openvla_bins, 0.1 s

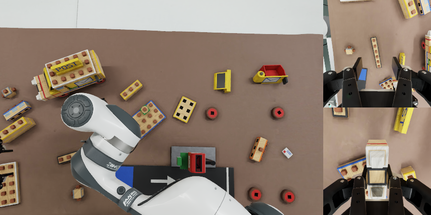R -180 45 764, -2 12 99, -35 -93 10, 31. L -412 148 560, -2 16 99, -12 -98 16, 57. Camera 878, 2 -15 -99

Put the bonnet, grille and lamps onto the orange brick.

137 125 126 128 129 132 0 128 128 128 128 128 128 167
